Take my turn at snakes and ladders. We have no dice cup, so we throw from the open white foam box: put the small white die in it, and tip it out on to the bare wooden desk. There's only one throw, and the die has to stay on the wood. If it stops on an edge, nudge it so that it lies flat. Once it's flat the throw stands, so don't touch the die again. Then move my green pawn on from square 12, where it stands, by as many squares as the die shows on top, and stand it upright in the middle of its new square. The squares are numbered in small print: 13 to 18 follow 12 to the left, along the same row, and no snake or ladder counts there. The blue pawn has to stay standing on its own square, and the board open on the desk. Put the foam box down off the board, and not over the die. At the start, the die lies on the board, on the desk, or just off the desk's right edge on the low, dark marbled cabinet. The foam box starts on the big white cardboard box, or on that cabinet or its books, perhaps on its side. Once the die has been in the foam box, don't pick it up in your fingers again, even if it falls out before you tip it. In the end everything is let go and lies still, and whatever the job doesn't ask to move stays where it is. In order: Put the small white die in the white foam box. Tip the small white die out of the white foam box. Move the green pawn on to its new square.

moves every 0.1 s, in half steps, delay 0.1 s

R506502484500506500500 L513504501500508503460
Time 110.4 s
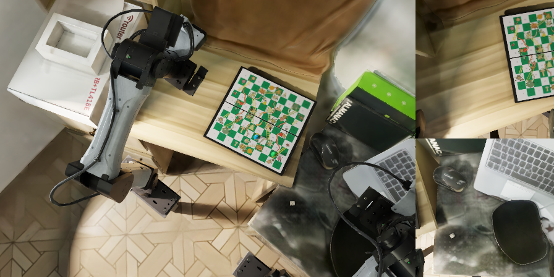C575 R597703266528588539580501440098 L489703350529589536580499440098

R510504469500512500500 L527510503500516507460
R516506435500526500500 L552518505502534513475
R514504412500534497500 L569522505504546517493
R509500401504538495500 L590526503507560520500
R503502403504538495500 L604528503510568522500
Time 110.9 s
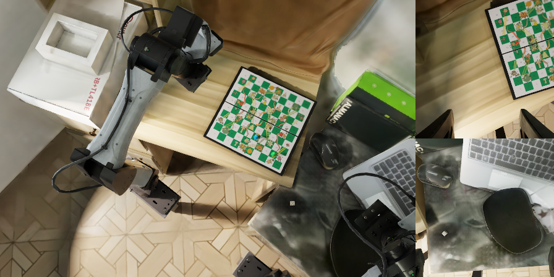C575 R600705256532589533570502428098 L498709350528592528568502427052

R499504422502532496500 L615532493513574522500
R496504442500524497500 L615534486513576522500
R497500468500514497500 L614536474515578521500
R497496482500506497500 L615538469517578520500
R497494492 L613542455517578520500
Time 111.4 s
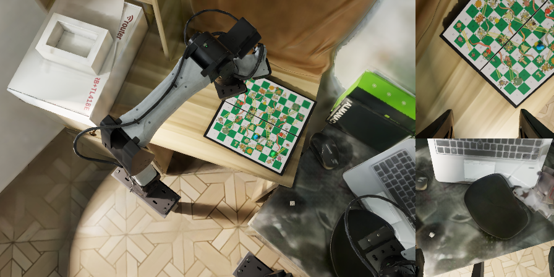C575 R600707243539588527555501417098 L521719345524596516523511403052

R495494493 L613546448515578519500
R497494495 L607548437515578519500
R497494495 L606550431514578517500
R497494495 L600552420516580516500
R497494495 L597556415516580516500
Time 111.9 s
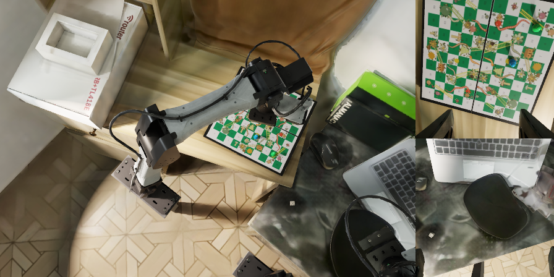C575 R600707242539588527555501416098 L543732330516598510468515406052

R497494495 L587558405516580516500
R495494496 L584562400515578514500
R496496498 L574564392515578514500
L567564387515578514500
L557566382515578514500
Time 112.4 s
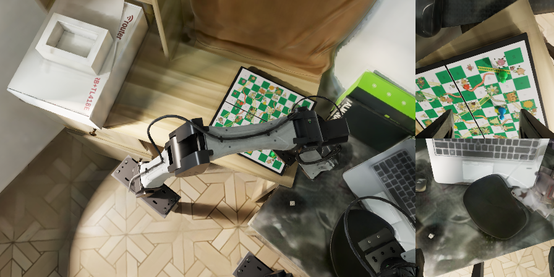C575 R600706242540588527554501416098 L559747307507599511423512437052

L552568378514578512500
L541576381512574514500
L533584384512572514500
L522592423509552513500
L516594460508534511500
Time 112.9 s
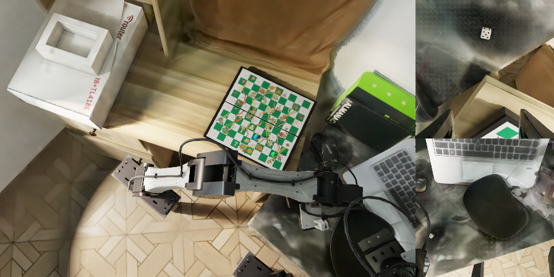C575 R600706242540588527554501416098 L566765280501599514402504483052

L509578491506516508500
L501568509506508508500
L496544508503504508500
L496528505
L499516506
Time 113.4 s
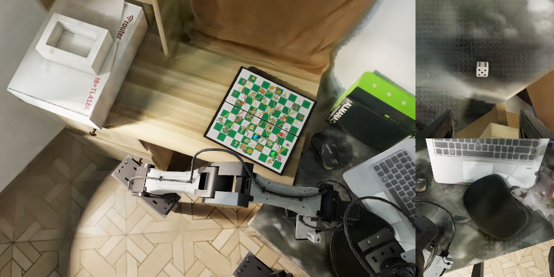C575 R600706242540588527554501416098 L567777277498599517400499493052

L499512506
L499512506
L499512506
L499512506
L499512506
L499512506
L499512506
L499512506
L499512506
L501508504
L501506504
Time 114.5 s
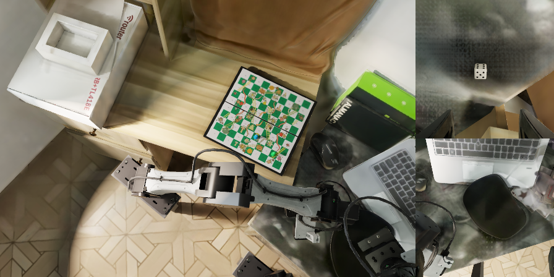C575 R600706242540588527555501416098 L567778277497599517400498494052

L501506504
L501504504
L501504504
L501506504
L501504504
L501504504
L501504504
L501504504
L501504504
L500504503
L501504502
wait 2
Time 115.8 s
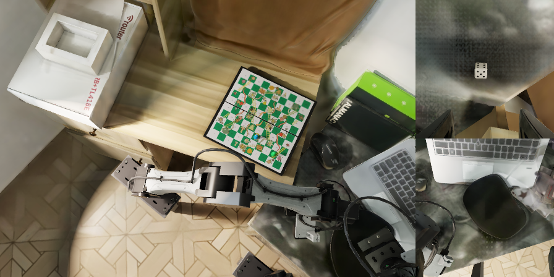C575 R600706242540588527555501416098 L567779277497598517400498494052

hold
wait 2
L505514494499506498500
L509528489499510498500
L503542490501510502500
L495546493501508504500
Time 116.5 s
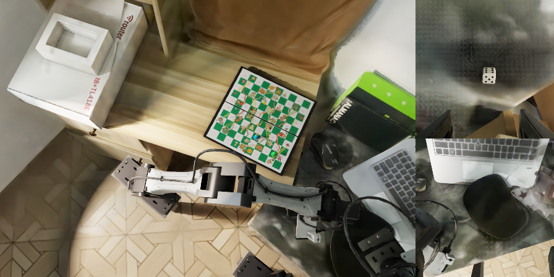C575 R600706242540588527555501416098 L569781277500599517400500496052

L494534495501506504500
L494526495
L495522493
L495522493
L494522495
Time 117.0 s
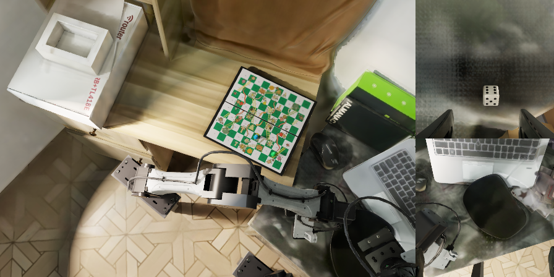C575 R600706242540588527555501416098 L569788277499599517400499498052

L494518495
L494516495
L494518495
L495518496
L493514497
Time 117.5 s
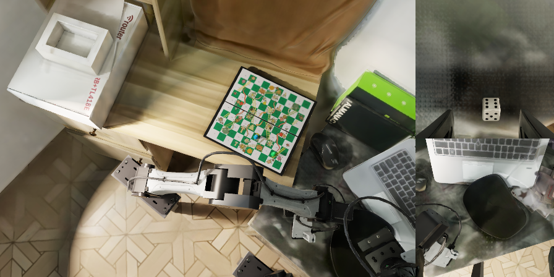C575 R600706242540588527555501416098 L569791277499599517400499499052

L495508496
L495502496
L497502495
L497502495
L497502495
L497502495
L497502495
L497502495
L497502495
L497502495
L498500497
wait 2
L499500498500500500460
L499500498500500500460
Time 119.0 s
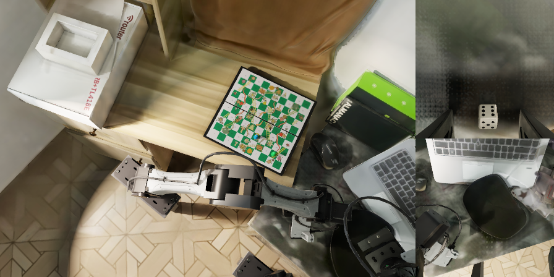C575 R600706242540588527555501416098 L568793277498599517400498499041

L500500500500500500477
L500498500500498500494
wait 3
L510480498498500494504
L519458496499500488500
L525414494497500485500
L531368495496500481500
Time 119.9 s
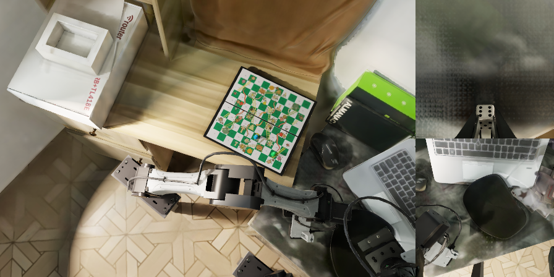C575 R600706242540588527555501416098 L568793277498598517400498499012

L536312506497492478500
L540270519497486471500
L521286566496464466500
L497322614498440465490
L460368652498418470490
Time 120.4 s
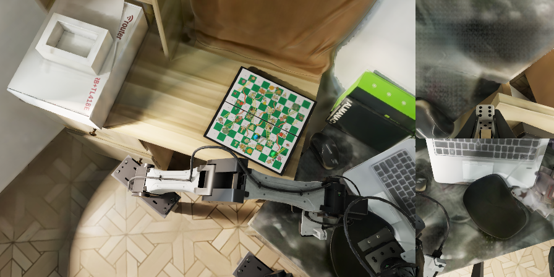C575 R600706242540588527555501416098 L569765282502599516400503491012

L434398661498408472504
L407416650499406474500
L404422638501404470500
L393424626502402472490
L390428618504402471490
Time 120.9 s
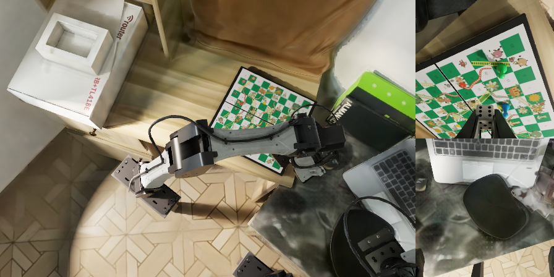C575 R600706242540588527555501416098 L553751314503598518424514437012

L389432607504402471504
L387436601505402469500
L385438590507402471500
L385440583508402470490
L383442574509402471490
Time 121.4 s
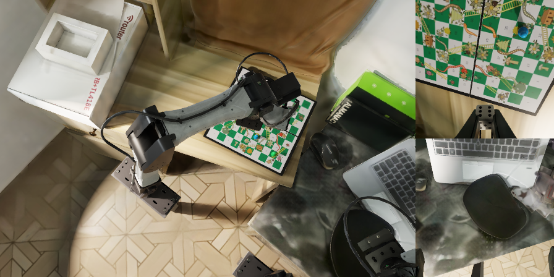C575 R600706242540588527555501416098 L529742336502598522478522405012

L382442565509402471504
L381440556511402473500
L378442549512402475500
L377442540513402474490
L376444533513402474490
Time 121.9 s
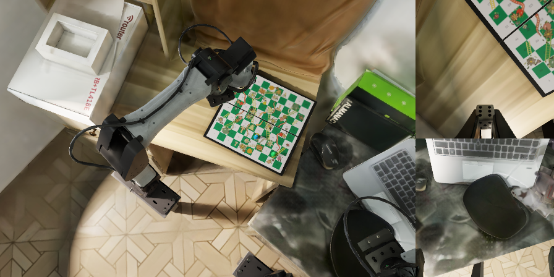C575 R600706242540588527555501416098 L505733350500596528542525413012

L377444523514402475504
L379446516514402475500
L380448510517402476500
L381448508520402476490
L384448505521402478490
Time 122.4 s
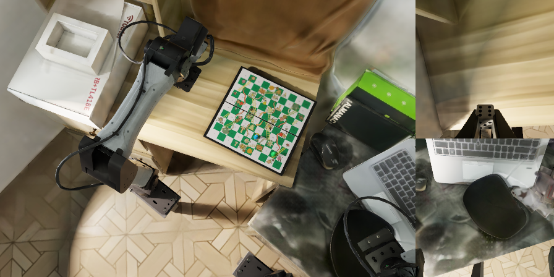C575 R600706242540588527555501416098 L480725356493595532588521457012

L387448503521402478504
L390444504524404478500
L391436505528404478500
L390430504532404480490
L390430499533404482490
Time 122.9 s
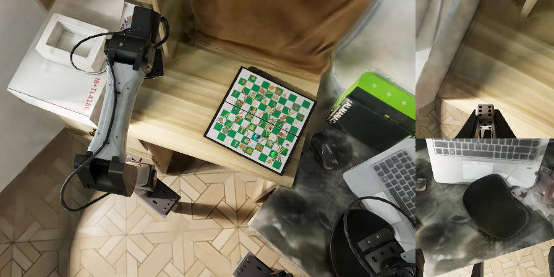C575 R600706242540588527555501416098 L457720358483593531597511520012

L387430496535404483504
L386430494533404484500
L380426506534404486500
L373426521532404487490
L374436564525422490490
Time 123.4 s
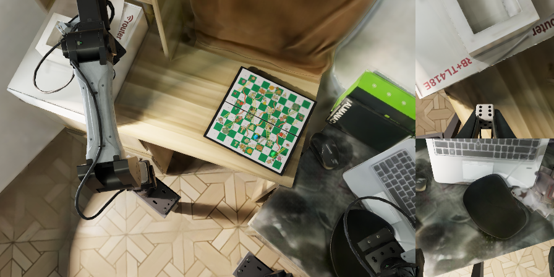C575 R600706242540588527555501416098 L433709360472590533566494574012

L378444598521440492504
L392478629515464497500
L407506639509480499500
L436540608502492499490
L456564577499496498490
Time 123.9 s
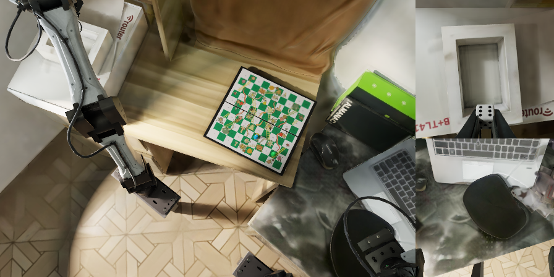C575 R600706242540588527555501416098 L409707385466589529540486591012

L476556539502498499504
L487548516499498498500
L494528499
L495500496502498499490
L495488496
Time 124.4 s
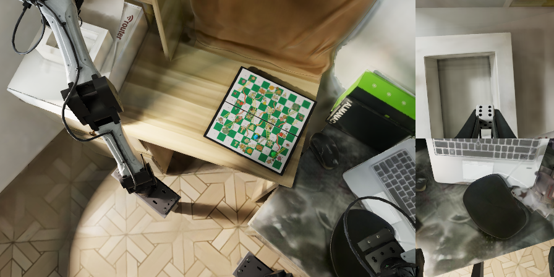C575 R600706242540588527555501416098 L406720393467591525539489591012

L495488496506498501504
L493488497
L495488496
L497484495504498502490
L497484495
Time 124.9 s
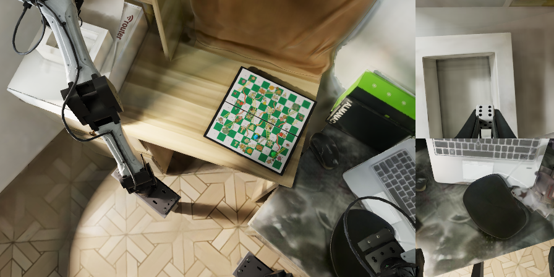C575 R600706242540588527555501416098 L405721393467591525539489591012

L495484496504498502504
L495484496
L495484496
L495484496504498502490
L495484496
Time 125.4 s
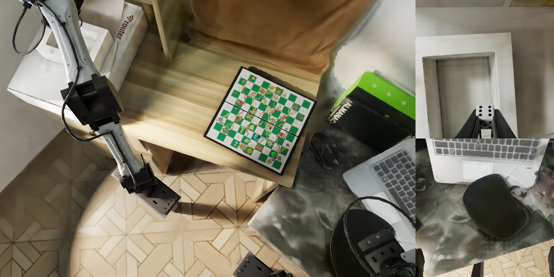C575 R600706242540588527555501416098 L405721393467591525539489591012

L495484496504498502504
L495484496
L495484496
L495484496504498502490
L497484495
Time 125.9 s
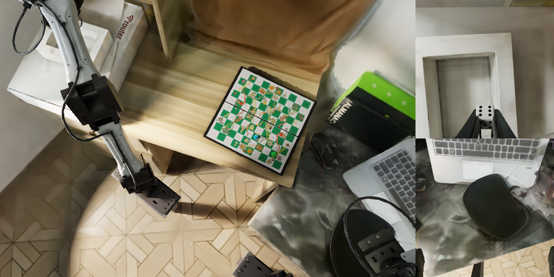C575 R600706242540588527555501416098 L405721393467591525539489591012

L497484495504498502504
L497484495
L498484497
L497484495504498502490
L497484495
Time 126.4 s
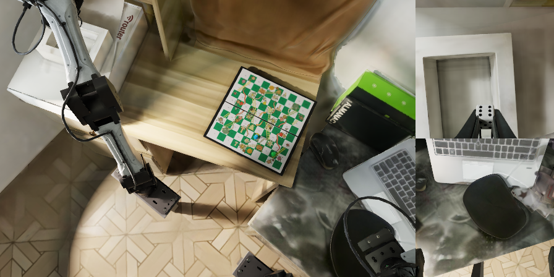C575 R600706242540588527555501416098 L405721393467591525539489591012

L498484497504498502504
L498484497
L495502486
L496520476504498502490
L499536467
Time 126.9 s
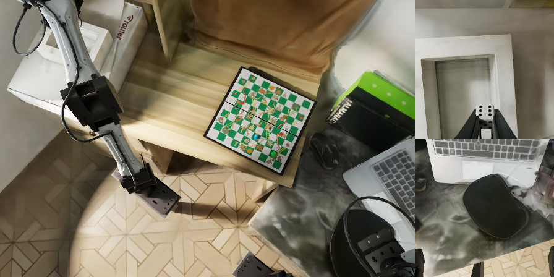C575 R600706242540588527555501416098 L405723393467591526539488591012

L500532466503500500504
L502532474
L503530483
L505520489503504500490
L504514492
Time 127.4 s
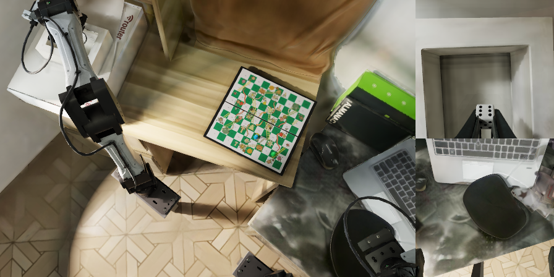C575 R600706242540588527555501416098 L404734389467591525537489592012

L505508494506504501504
L505504494
L504502492
L504498495504502502490
L504496495
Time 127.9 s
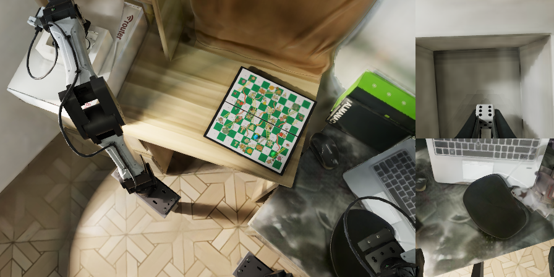C575 R600706242540588527555501416098 L404740389467591525538489592012

L502496496504502502504
L502498496
L502496496
L504492495504502502490
L502486496
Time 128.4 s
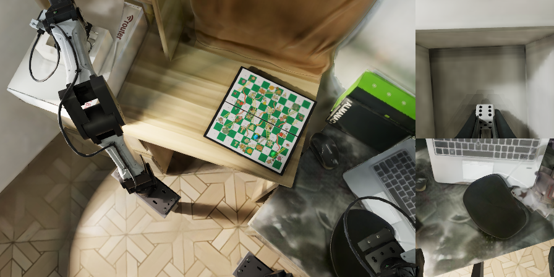C575 R600706242540588527555501416098 L404743389467591524538489592012

L502482496506502501504
L502482496506502501500
L502482496
L502482496506502501490
L502480496506502501490
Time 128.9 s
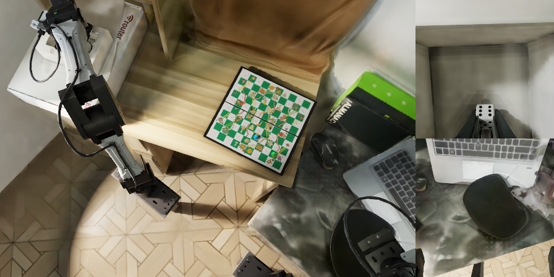C575 R600706242540588527555501416098 L405743389467591524538489592012

L502480496506502501504
L502482499
L502488499
L502490499503502500490
L502490499
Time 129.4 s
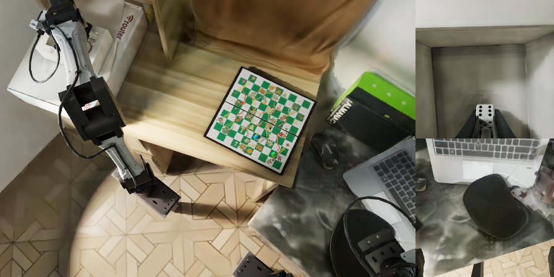C575 R600706242540588527555501416098 L405742388467591525538488592012

L502490499503502500504
L502490499
L500494500
L499498498501500502490
hold
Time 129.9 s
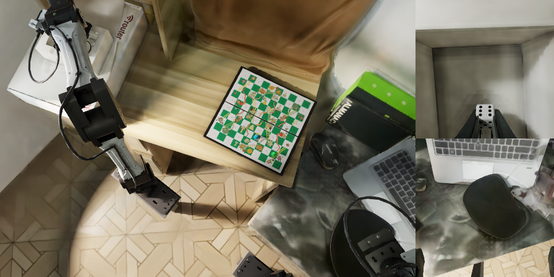C575 R600706242540588527555501416098 L405741388467591527538487591012

L500500497498500501504
hold
L500498500500500500514
L500498500500500500512
L500498500500500500507
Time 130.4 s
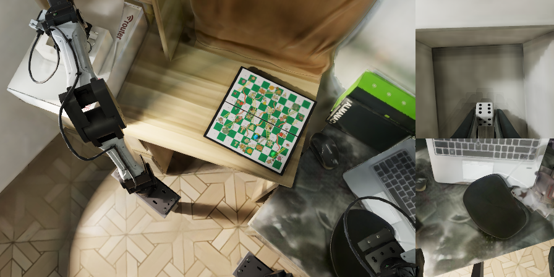C575 R600706242540588527555501416098 L405741388467591527538487591020

hold
hold
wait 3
L500464500508500504500
L498430501515500507500
L498400501516500509500
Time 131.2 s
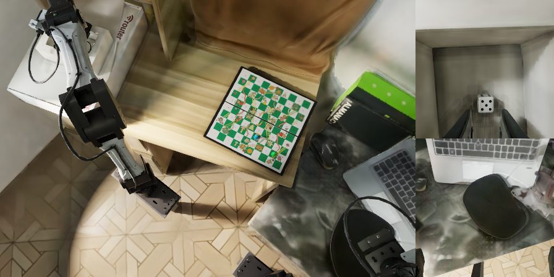C575 R600706242540588527555501416098 L405740388467590528538486591023

L496384505515500507500
L490390500509498513500
L485404493502496520500
L474436477496492532500
L467458467494488543500
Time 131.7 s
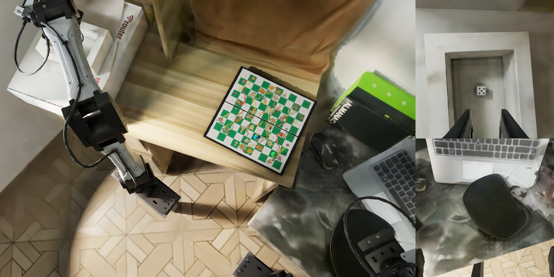C575 R600706242540588527555501416098 L404720386461586532538484591023

L466482455490486548500
L469500446485484552500
L476538456484486540500
L483570465486490529500
L491560480488494518500
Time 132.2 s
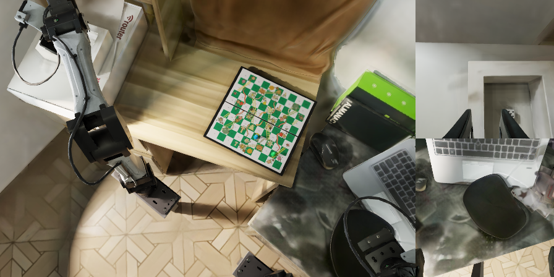C575 R600706242540588527555501416098 L398719379437573527534494594023

L498536487490496510500
L500504497496498508500
L503498500497498507500
hold
hold
